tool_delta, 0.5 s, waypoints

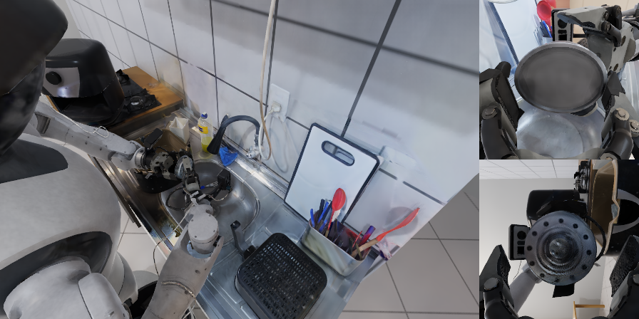R -170 586 516, -32 0 95, 0 100 0, 107. L -187 585 525, 92 -14 -36, -37 0 -93, 85. Camera 809, 0 72 69, 100 -1 0

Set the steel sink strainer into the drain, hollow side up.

R577472415486505469482 L491500500501491500489
